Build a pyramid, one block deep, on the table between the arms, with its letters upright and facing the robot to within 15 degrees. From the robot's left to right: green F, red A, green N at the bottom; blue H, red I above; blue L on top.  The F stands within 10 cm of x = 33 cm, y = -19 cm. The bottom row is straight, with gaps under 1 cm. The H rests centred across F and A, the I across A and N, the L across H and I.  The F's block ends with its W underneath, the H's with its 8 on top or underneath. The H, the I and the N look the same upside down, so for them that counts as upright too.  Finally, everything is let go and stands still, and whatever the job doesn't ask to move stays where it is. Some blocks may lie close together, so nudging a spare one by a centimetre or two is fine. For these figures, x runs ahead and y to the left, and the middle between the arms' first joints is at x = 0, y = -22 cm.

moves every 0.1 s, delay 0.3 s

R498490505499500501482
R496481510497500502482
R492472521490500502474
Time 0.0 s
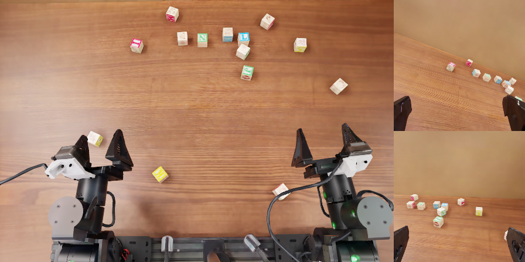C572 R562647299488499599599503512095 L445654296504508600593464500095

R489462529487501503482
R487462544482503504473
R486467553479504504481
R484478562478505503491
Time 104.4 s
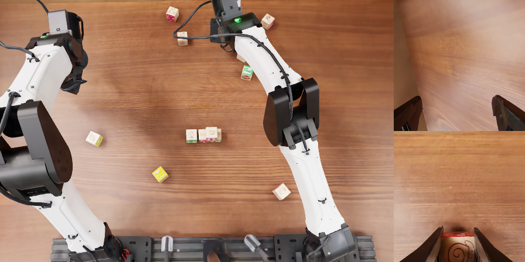C572 R518694394503579562600500495029 L397674338434575510574567492073

R484428476507506500490
R470426462507511501490
R457433448507515503490
R454454440505518503490
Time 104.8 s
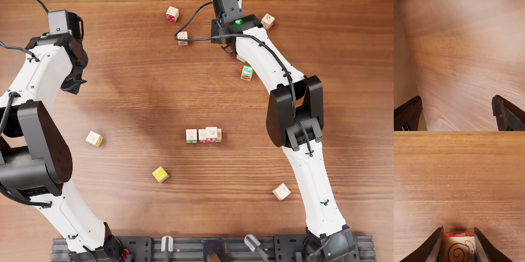C572 R519692392505578563600499494029 L397674338434575510574567492073

R459472439503521503490
R466487443503524503490
R469494446504525503490
R469498450506525503490
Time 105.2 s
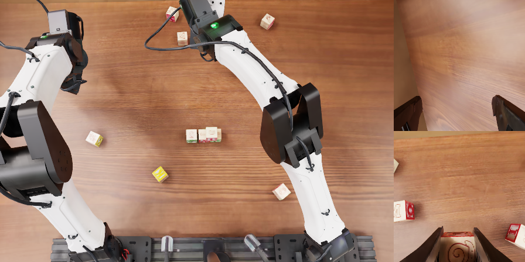C572 R504679376511578562599497485029 L397674338434575510574567492073

R468503454507524504490
R474515468507520504490
R483526478506517503490
R495527491506512502490
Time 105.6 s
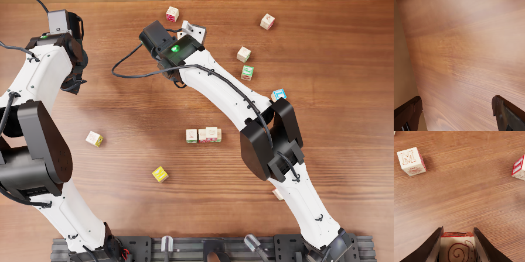C572 R493681356524580555594494468029 L397674338434575510574567492073

R501523498506509501490
R503517499505505500490
R504517497503503498490
R504512496501502497490
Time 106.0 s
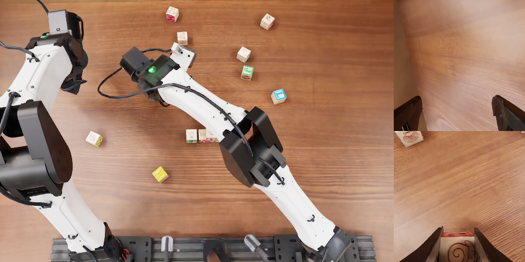C572 R486690349528580553589498455029 L397674338434575510574567492073

R504506497501502497490
R503504497502502498490
R503502498502502498490
R503501497502501498490
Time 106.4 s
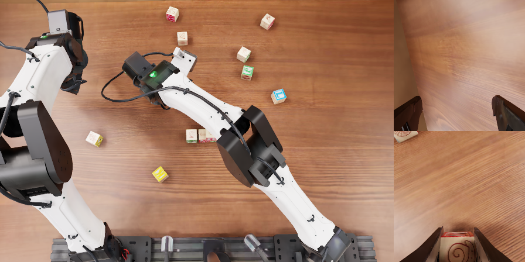C572 R486694349529579554588500453029 L397674338434575510574567492073

R503501497502501498490
R503501497502501497490
R503501496
R502501496
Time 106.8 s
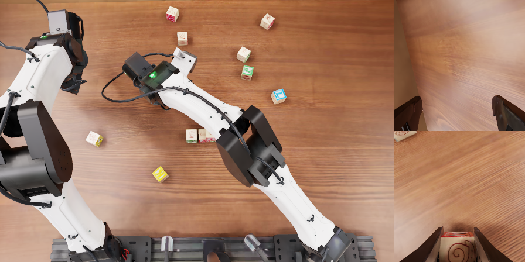C572 R486695349529579554588500453029 L397674338434574510574567492073

R503501496
R503501496
R503502496
R502501496
R503501496
R502501496
R502501496
R502501496
R502501496
R502501496
R502501496
R502502496
R502502496
R501501497
R501501498
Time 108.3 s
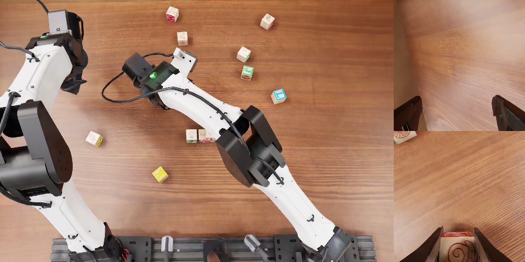C572 R487694349530578555588500452029 L397674338434574510574567492073

R501502498
R501501498499500500536
R501502498499500500536
R501502498499500500527
R501501498
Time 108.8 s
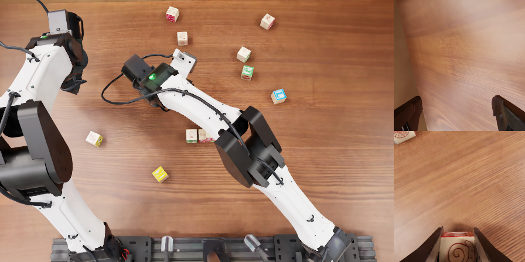C572 R487694349531577555588499452033 L397674338434574510574567492073

R501501498
R501501498
R501501498
hold
hold
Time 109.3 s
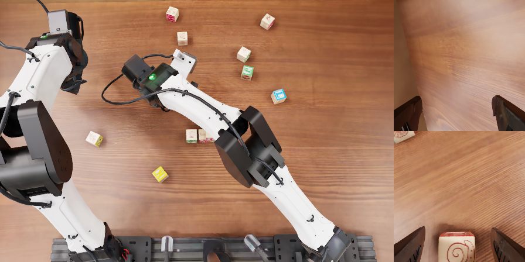C572 R487695349531578555588499452063 L397674338434574510574567492073

hold
R498476501501500502510
R496451503503500504510
R502432507503503509505
R507419511503506515500
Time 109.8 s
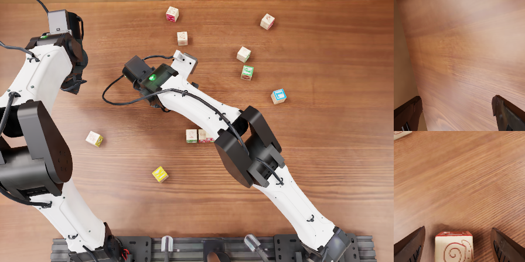C572 R488695348532578554588497452066 L397674338434574510574567492073

R528426504496511521500 L515498500
R547435501491517526500 L531497500499502501500
R561449496486520529500 L549496501496507502500
R562463492483521531500 L561494503493513503500
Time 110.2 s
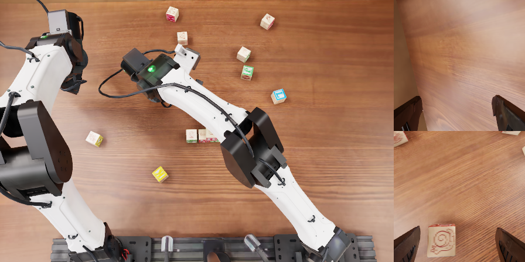C572 R490685346533581549587495451073 L397674338434575510574567492073

R557476487481520531500 L567492503488520504500
R551481485480518532500 L567491503484526505500
R549484485481518532500 L567492503481531504500
R548484487482517533500 L567495502478534504500
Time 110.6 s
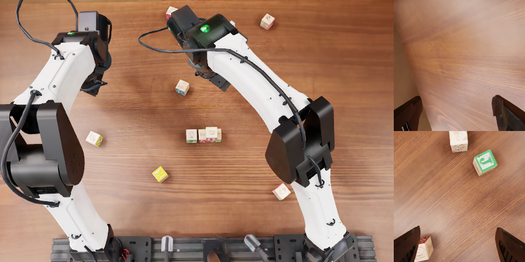C572 R513672346521593530573505432073 L413673338435575512572566478073

R548488488482517533500 L564497501475537505500
R548491489483517533500 L563498501474538504500
R542495491486515531500 L561499501473540504500
R537501494488513529500 L559499501472540504500
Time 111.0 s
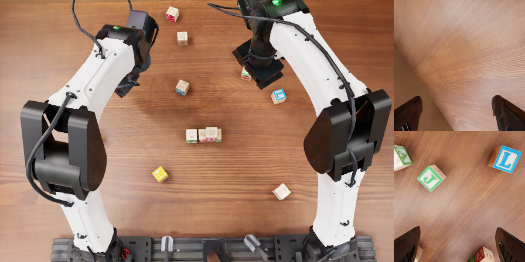C572 R535672342499600503551503414073 L436670340437575519557561445073

R522512496492508523500 L557501500472541505500
R510523499494504518500 L556503501472542504500
R499525500497500512500 L555506500471543504500
R495523502500499509500 L554507500470543505500
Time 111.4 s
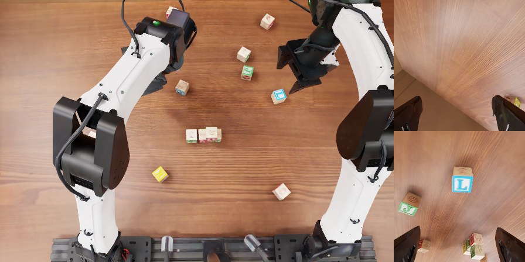C572 R554672339473596489530497405073 L455668342442578523526545414073

R495513502501499506500 L550512499471541505500
R496505501501499505500 L547516499473539504500
R497501502502499504500 L535524497478530502500
R498500503502499504500 L525529496483523501500
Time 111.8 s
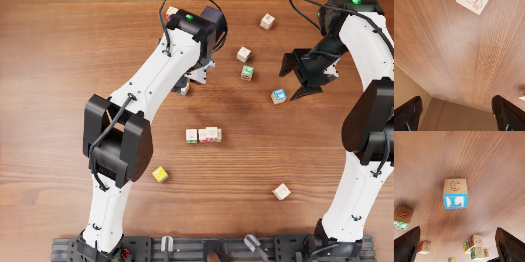C572 R556680338464592485528495404073 L472668344448582524486520403073

R498499503502499504500 L514530494488515501500
R498498503502499504500 L508529494492509501500
R498498504502499504500 L504523491493506501500
R498499504502499504500 L502517489493504501500
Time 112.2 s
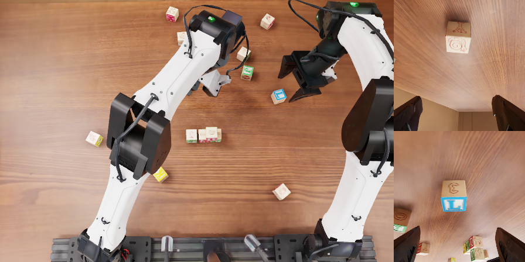C572 R556681338464592484528495404073 L482674346453585523459502409073

R498499504503499504500 L503511490494503501500
R498499504503499504500 L503509490495503501500
R498498503502499504500 L503509491495503501500
R498497503502499504500 L503509491495503501500
